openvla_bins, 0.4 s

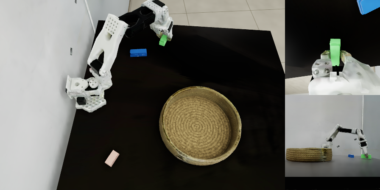R 84 -201 691, 20 25 95, -90 -34 28, 18. Camera 540, -1 -46 -89

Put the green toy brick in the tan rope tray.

133 142 101 128 136 147 12
